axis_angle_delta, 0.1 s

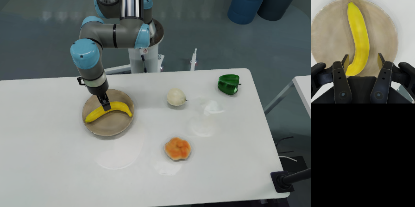R 507 -12 74, 0 0 -100, -77 -64 0, 61. Camera 883 277 854, -47 -10 -88, -23 97 1

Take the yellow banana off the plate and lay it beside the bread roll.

position: 0.1 -0.1 -2.5; rotation: -0.65 -0.11 -0.75 0.1
